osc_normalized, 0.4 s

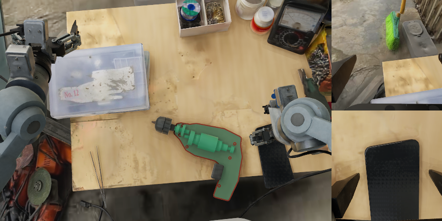R 257 -295 11, 0 -1 -100, 8 -100 1, 92. L 551 216 248, 83 -12 -55, -14 -99 0, 101. Camera 139 2 1168, 19 -2 -98, -10 -99 0

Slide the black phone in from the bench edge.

[0.001, 0.005, -0.004, -0.004, -0.001, 0.015, -0.19, 0.000, 0.000, 0.000, 0.000, 0.000, 0.000, -1.00]
